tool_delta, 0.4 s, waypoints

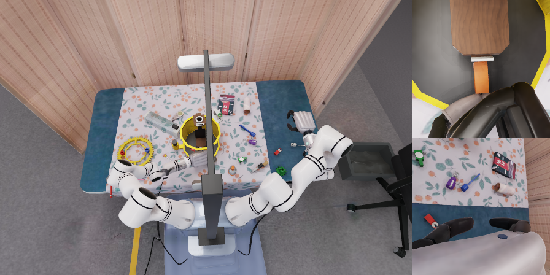R 388 984 620, -50 75 43, -1 -50 86, 23, tips -7 98 118, -22 118 148, -26 82 95, -39 82 75, -57 86 66. L -39 1222 540, 10 93 34, 99 -13 6, 0, tips 11 98 104, 37 111 135, 39 81 90, 54 82 79, 65 87 60. Camera 1245, -1 88 48, 100 2 0

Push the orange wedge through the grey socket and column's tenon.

R500500500500500500505t500501499i500499500 L513498505502501499500t500500500i500500500r500500500
